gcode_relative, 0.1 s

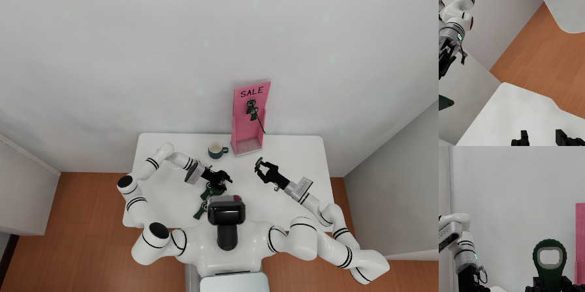R 308 -155 395, 68 73 -4, 74 -68 1, 29. L 275 -13 273, -30 -80 -52, -55 59 -59, 40. Camera -107 21 1411, 46 0 -89, -3 -100 -1

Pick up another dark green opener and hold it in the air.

T1 G91 G1 X24.6 Y-9.1 Z-0.8 A0.6 B-0.4 C-7.0 S0.0
T2 G91 G1 X3.6 Y11.2 Z-24.8 A4.6 B-8.4 C-6.3 S39.3
